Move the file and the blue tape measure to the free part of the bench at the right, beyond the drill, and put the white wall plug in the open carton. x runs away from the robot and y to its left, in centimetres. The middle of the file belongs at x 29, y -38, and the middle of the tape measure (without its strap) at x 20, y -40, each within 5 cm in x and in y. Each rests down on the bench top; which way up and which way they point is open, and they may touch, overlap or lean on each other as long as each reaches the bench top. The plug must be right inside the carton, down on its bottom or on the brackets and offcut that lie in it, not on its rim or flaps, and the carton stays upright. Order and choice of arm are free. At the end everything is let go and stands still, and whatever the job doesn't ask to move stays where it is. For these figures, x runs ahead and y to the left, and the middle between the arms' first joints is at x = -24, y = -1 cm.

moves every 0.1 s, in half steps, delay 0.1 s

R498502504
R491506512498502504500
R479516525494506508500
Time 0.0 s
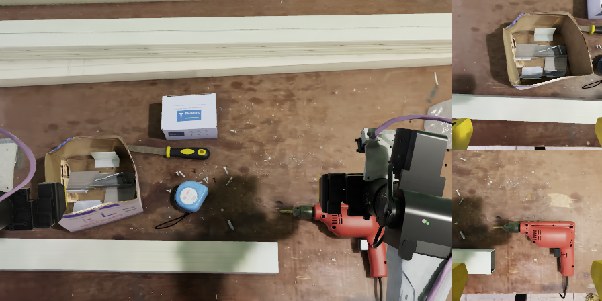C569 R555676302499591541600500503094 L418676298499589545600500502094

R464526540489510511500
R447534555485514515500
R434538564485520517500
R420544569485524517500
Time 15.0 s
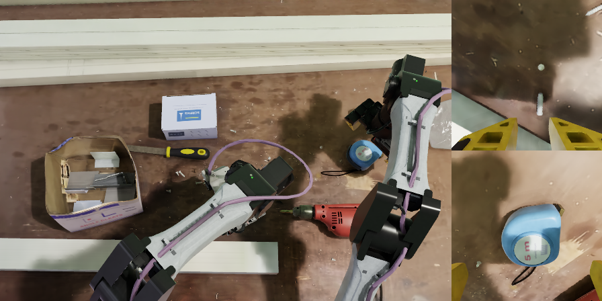C569 R581730344500600501565500424093 L501738302481598506587514547024

L500504498494502496500
L502510496487502489500
L504514492481502483500
L502518492477502479500
L498520492479502481500
L499522488477502481500
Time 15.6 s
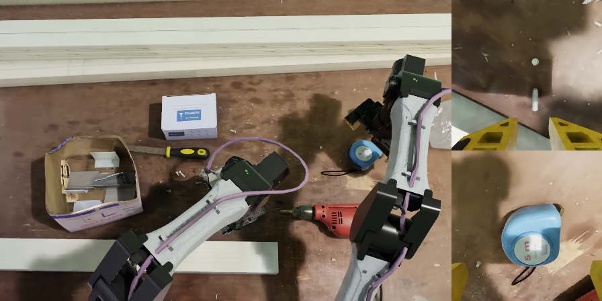C569 R581730344500600501565500424093 L502739301488599499588511546024

L503520484475502479500
L505518486477502481500
L503522486475502479500
L503524484475502479500
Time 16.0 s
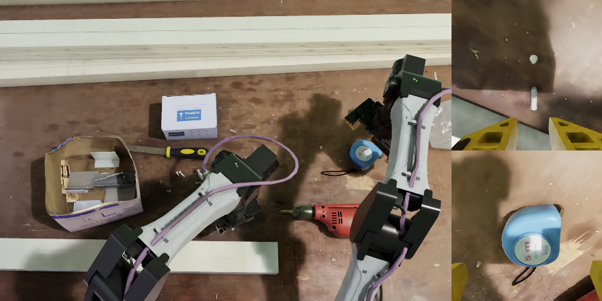C569 R581730344500600501565501424093 L502741301498599490589507545024

L501520484477502481500
L501520486481502485500
L503520488485502487500
L501520488487502489500
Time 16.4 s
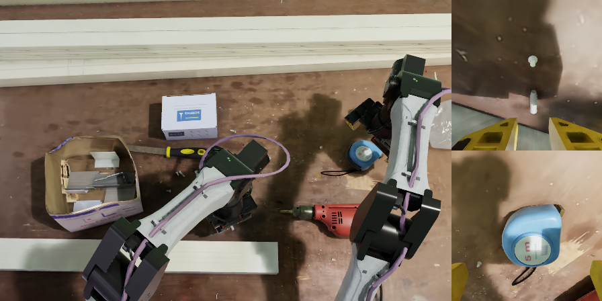C569 R581730344500600501565501424093 L503744300505598481590503544024

L499520490490500493500
L496522492492500496500
L494520494494500498500
L494522494
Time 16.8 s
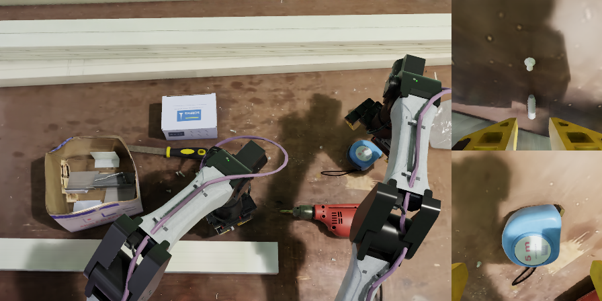C569 R581730344500600501565501424093 L503746299508597479590502544024

L494524494
L494522494
L494522494
L494522496
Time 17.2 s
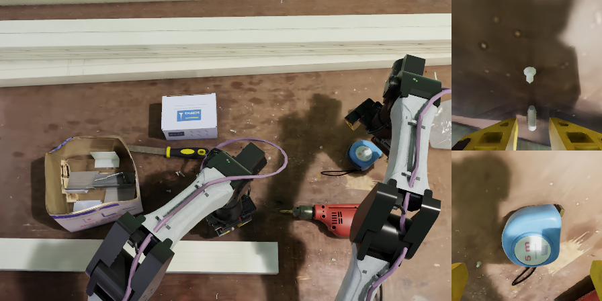C569 R581730344500600501565501424093 L503748299508597478590502544024

L494520496
L494526496
L494530496
L494534496
L500500500500500500500
